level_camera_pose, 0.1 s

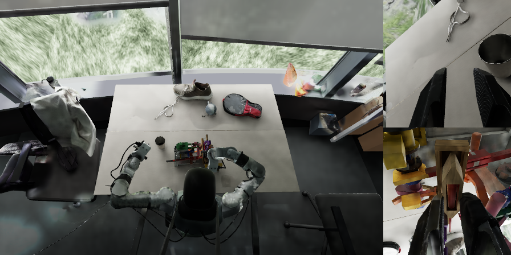R 102 1015 358, -30 92 25, -95 -29 -8, 15. L -228 999 414, 21 43 88, 77 48 -42, 25. Camera 1154, 2 89 46, 100 -2 0
R526754339470592525405471492015 L443750353521543588577548458025

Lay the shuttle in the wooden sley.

R525755339470592525405471492000 L443750353521543588577548458026
